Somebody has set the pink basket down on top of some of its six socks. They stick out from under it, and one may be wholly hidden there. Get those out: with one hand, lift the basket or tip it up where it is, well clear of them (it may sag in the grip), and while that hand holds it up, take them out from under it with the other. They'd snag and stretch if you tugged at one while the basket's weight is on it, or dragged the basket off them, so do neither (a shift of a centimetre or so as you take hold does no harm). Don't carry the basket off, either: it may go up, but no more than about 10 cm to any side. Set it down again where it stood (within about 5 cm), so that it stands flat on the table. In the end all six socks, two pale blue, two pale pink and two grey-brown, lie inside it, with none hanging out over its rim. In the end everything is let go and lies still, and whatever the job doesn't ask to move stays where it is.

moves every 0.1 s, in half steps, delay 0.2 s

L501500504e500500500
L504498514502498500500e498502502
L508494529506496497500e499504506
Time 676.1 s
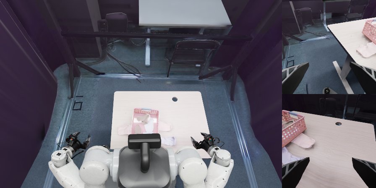C559 R608803345467558575592501540080e581748237 L409803343531556577593497464080e447755241

L514488542508496497500e497506509
L518484556510494497500e496506513
L524480565511492494500e494508515
L529480573513492492500e494508517
L534478578513490492500e493510519
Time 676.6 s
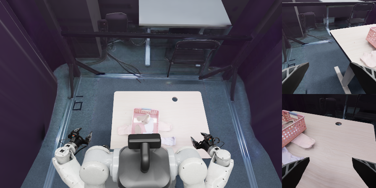C559 R608803345467558575592501540080e581748237 L412801353528550582595497469080e446756242

L540478581511490490500e493510521
L549476582510490488500e492510526
L551478583508488487500e492512526
L558480578506488485500e492512527
L565482573504490485500e492510527
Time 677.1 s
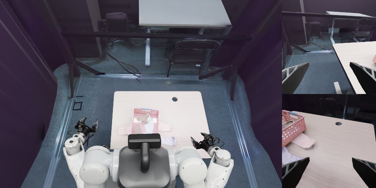C559 R608803345467558575592501540080e581748237 L422795375522539589598489481080e445758248

L573486568500490486500e492510529
L578492561496490486500e492510529
L583496552494492487500e492510529
L587502542490494489500e492508529
L592506531487496492500e492508529
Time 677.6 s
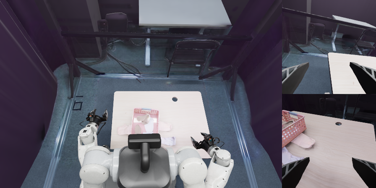C559 R608803345467558575592501540080e581748237 L436794390516538591597478492080e443761254

L596508520485498492500e492506529
L596514508483498494500e490506530
L595518498482500499500e492504529
L593520486480504503500e492504529
L588518479479506505500e492504529
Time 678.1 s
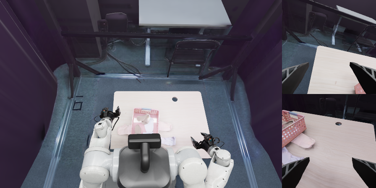C559 R608803345467558575592501540080e581748237 L458798394514550585596471502080e441762262

L582520470479506507500e492504527
L576518464481508511500e492502526
L568520457482510513500e492502526
L560516455482510513500e493502523
L552514454484510515500e493500523
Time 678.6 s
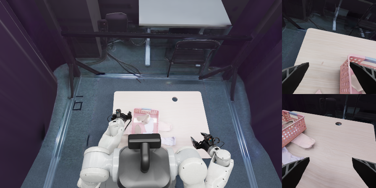C559 R608803345467558575592501540080e581748237 L480805385512569572598479504080e439763269

L542510457486512516500e493500521
L534510459486512516500e495500519
L527506464490510516500e494500517
L521504466492510513500e494500515
L516504471494508513500e496500511
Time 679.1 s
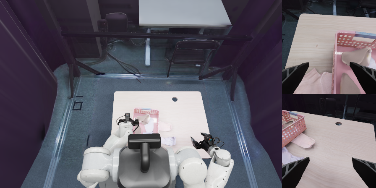C559 R608803345467558575592501540080e581748237 L489809374507579561600494497080e438763273

L511502478496506511500e497500509
L510502484497506507500e497500507
L503498491e497498505
Le498500502
hold
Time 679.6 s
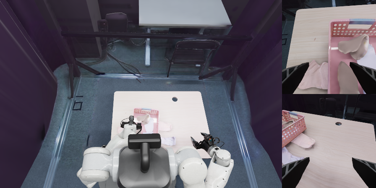C559 R608803345467558575592501540080e581748237 L492809368503582557600501492080e437763276

hold
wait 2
L500512502498500502484
L501522506498500502484
L503526508498500500491
L503522508e489496522
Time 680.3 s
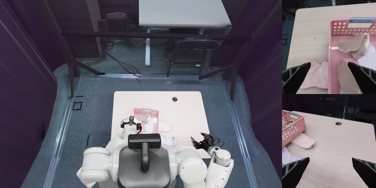C559 R608803345467558575592501540080e581748237 L491811368503582557600502492066e437763276

L503518506500500500484e487496522
L497516507500500502484
L501516506498500500491
L501516506
L503514506
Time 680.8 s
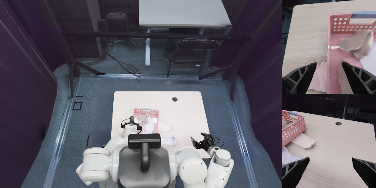C559 R608803345467558575592501540080e581748237 L492816369503583556600502492049e435763279

L503512504
L503508504e494498515
L503508504500498500485e494498515
L499508506500498502485
L501510504500500502491
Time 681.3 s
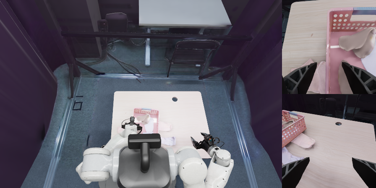C559 R608803345467558575592501540080e581748237 L492819370503583555600501492046e435762281

L503510504
L503508506
L503508506
L503508506
L505508503
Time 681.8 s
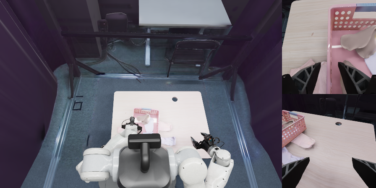C559 R608803345467558575592501540080e581748237 L492821371502583555600503493034e435762282

L503508504
L505508503498500498500
L503506504
L503502506500498500466
L501500504500498500466
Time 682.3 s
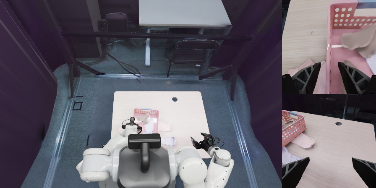C559 R608803345467558575592501540080e581748237 L492824371502584555600503492034e435762283

L501498504502500500480
L499500504500500500494
L496500503500500500494
L496502501500500500494
L498502500
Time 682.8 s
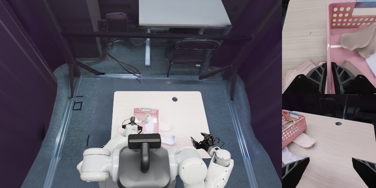C559 R608803345467558575592501540080e581748237 L493823371502584555600502493006e436763283

hold
hold
hold
hold
L500488500501500490494
L500478500501500480494
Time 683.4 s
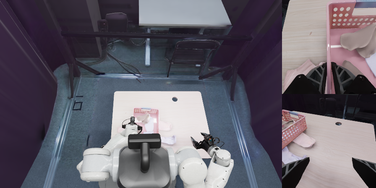C559 R608803345467558575592501540080e581748237 L493823371502584555600502493006e435762283

L500470500500498476495
L500466502502498473495
L492470503503500479495
L482478503500500486495
L486482502500500488495
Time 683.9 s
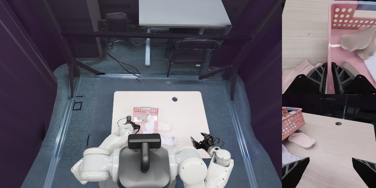C559 R608803345467558575592501540080e581748237 L491819371516582555599485493006e429760280

L486482502502500490495
L490484499501500492495
L494486501501500492495
L496488503501500492495
L494490501501500494495
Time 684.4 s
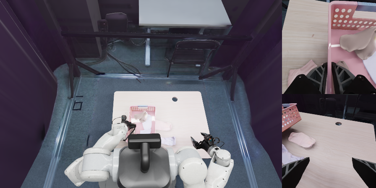C559 R608803345467558575592501540080e581748237 L486816372522581555597477494006e422756277

L494488503
L496488501501500494495
L498488502501500494495
L498490502
L500488502501502496495
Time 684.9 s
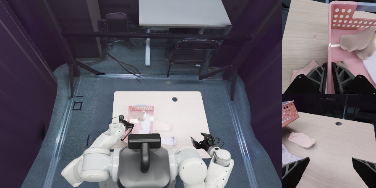C559 R608803345467558575592501540080e581748237 L483815372524580555597475494006e419755276

L498488500501502494495
L498490500
L498490500
L500490502501500494495
L500490502501500494495
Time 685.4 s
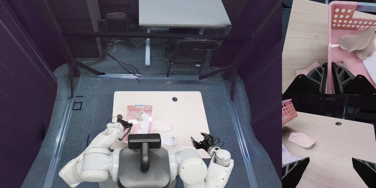C559 R608803345467558575592501540080e581748237 L481814372526580555596473494006e417753276

L498490502
L498490502501500494495
L500488502501500494495
L502492500
L508492501
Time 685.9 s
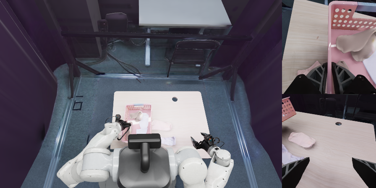C559 R608803345467558575592501540080e581748237 L479813372528579555595470494006e415752275

L508492501
L508492501
L508492501
L504496501
L504498501
hold
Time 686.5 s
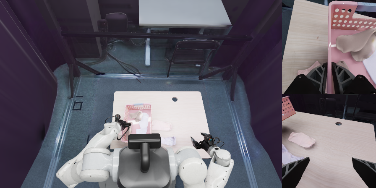C559 R608803345467558575592501540080e581748237 L479813372529578555595469494006e415751275

hold
R495502505500498500500e502500502
R476506518500492500500e511502508
R451510536498484500500e523504519
R428514549498476498500e535506529
R409518554497468496500e544506538
R397522552495462495500e549504545
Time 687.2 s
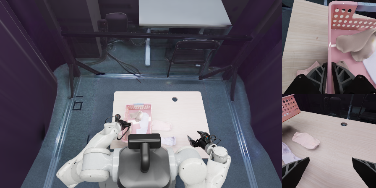C559 R600805349461559571588502547080e584749239 L479813372529578555595469494006e415751275

R391526543495460491500e554500553
R389530529494456487500e559496556
R392534510492454485500e559490558
R408538495493456481500e559484560
R426544479493458477500e557480558
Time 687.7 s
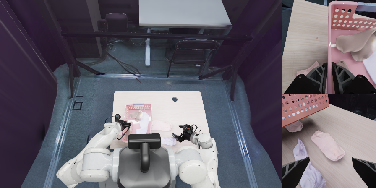C559 R568814358442566547563501577080e598748252 L479813372529578555595469494006e415751275

R446548464491458477500e553476555
R465546457491462477500e548474551
R487546453492468475500e543472546
R501542453493472477500e536472539
R508532460493476483500e529476532
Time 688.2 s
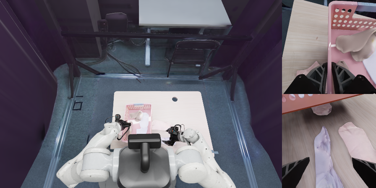C559 R554827347444581520533499594080e609743264 L480813372529578555595469494006e415751275

R514524472496484486500e522480523
R514514486499492490500e514486512
R507506495e505494505
hold
hold
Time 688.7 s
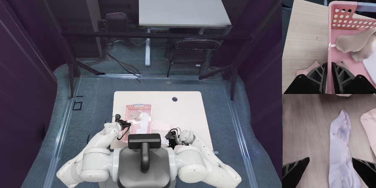C559 R555832340451586510521501598080e614739270 L480813372529578555595469494006e415751275

hold
hold
R496506503500500500483
R493512505500500500483
R493512505500500500491
R493510505500500500483
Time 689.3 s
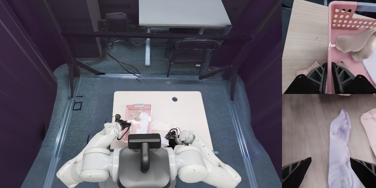C559 R555833340451587510521500598064e614740270 L480813372529578555595469494006e415751275

R495512505500500500483
R494512503500500502491
R494510503
R494510503
R496510503
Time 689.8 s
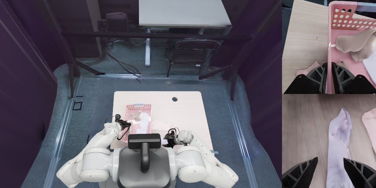C559 R554836341451586510521500598048e612742271 L480813372529578555595469494006e415751275

R498510502
R500510500
R498510500
R498512500
R500512500
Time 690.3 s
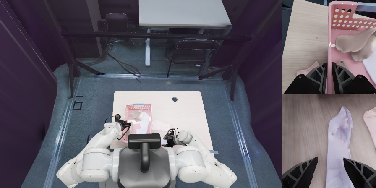C559 R553838341451586510521500598048e611743272 L480813372529578555595469494006e415751275

R500510500
R500510500
R500512500
R500510498
R501510496498502498460
